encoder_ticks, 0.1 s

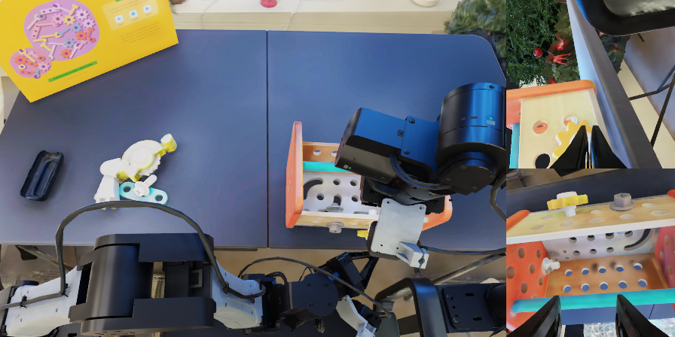R joints 68 89 84 -82 18 -100, 151 -161 179, 30 -8 -95, 21 98 -1, 43. L joints -89 139 68 59 -26 93, 85 -174 29, 46 -87 -18, 4 23 -97, 6. Camera -71 52 670, 48 -3 -88, -4 -100 1
2825,3064,3000,1118,2253,908,43,1032,3626,2820,2721,1747,3107,6

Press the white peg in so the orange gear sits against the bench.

2825,3064,3000,1118,2253,908,43,1057,3614,2824,2707,1771,3112,5
